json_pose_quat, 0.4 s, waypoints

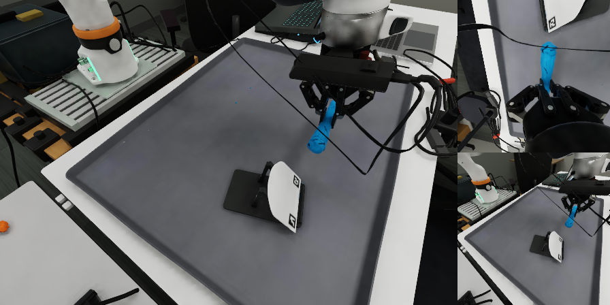R 700 64 81, 13 1 -99, -99 -7 -13, 21. Camera 741 -351 418, -39 51 -77, 81 58 -3
{"arm": {"position": [0.700, 0.064, 0.081], "rotation": [0.046, -0.729, 0.681, -0.045], "gripper": 0.021}}

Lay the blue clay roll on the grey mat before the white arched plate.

{"arm": {"position": [0.779, -0.040, 0.060], "rotation": [0.059, -0.770, 0.633, -0.048], "gripper": 0.000}}
